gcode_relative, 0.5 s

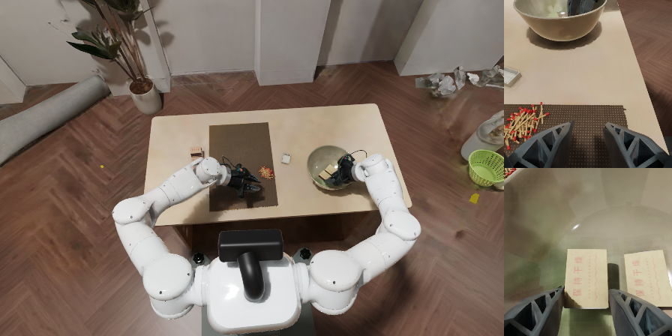R 502 -355 39, 30 49 -82, 67 -72 -18, 37. L 449 -30 100, 5 -78 -63, -100 -6 -1, 26. Camera -118 -1 1262, 49 -1 -87, -3 -100 -1

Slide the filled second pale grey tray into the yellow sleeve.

T1 G91 G1 X0.3 Y0.0 Z-13.5 A0.0 B0.0 C0.0 S34.7
T2 G91 G1 X0.0 Y0.0 Z0.0 A0.0 B0.0 C0.0 S24.7
